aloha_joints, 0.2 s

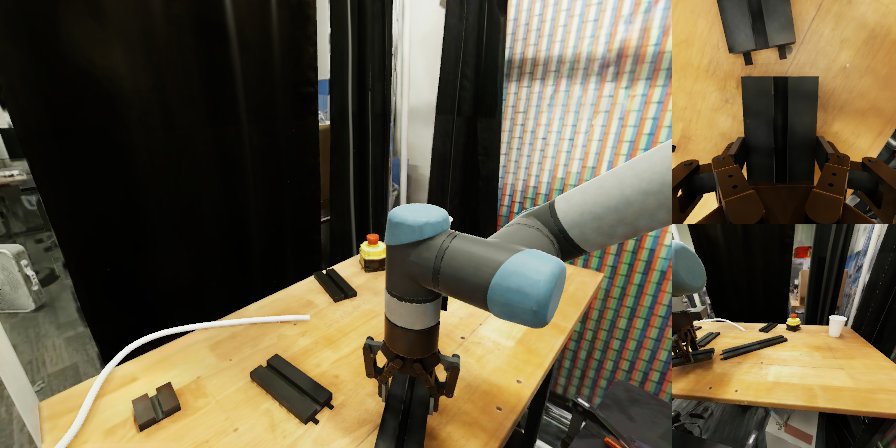R joints -170 -91 131 -131 -90 65, 363 200 48, 0 0 -100, -82 -58 0, 60. Camera 101 493 477, 78 -52 -34, -57 -82 -4
[-2.970, -1.584, 2.294, -2.283, -1.566, 1.127, 0.71]

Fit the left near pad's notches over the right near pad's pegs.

[-2.989, -1.565, 2.291, -2.298, -1.566, 0.956, 0.47]
